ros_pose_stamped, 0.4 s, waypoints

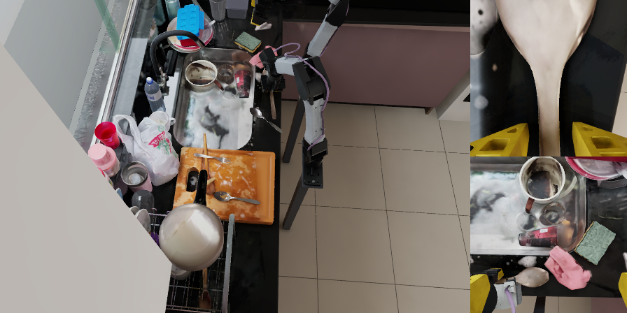R 276 -269 310, 46 1 -89, 4 -100 1, 94. L 178 -123 14, 2 -24 -97, -99 -13 1, 32. Camera 265 912 1379, 3 -45 -89, -100 -7 0
right_pose: {position: {x: 0.2762, y: -0.2687, z: 0.3096}, orientation: {x: 0.972, y: 0.019, z: 0.235, w: 0.000}}
right_gripper: {position: 0.0944}
left_pose: {position: {x: 0.1779, y: -0.1226, z: 0.0144}, orientation: {x: 0.745, y: -0.655, z: 0.088, w: 0.086}}
left_gripper: {position: 0.0315}

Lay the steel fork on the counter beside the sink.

left_pose: {position: {x: 0.1887, y: -0.1041, z: 0.0890}, orientation: {x: 0.754, y: -0.646, z: 0.091, w: 0.081}}
left_gripper: {position: 0.0326}
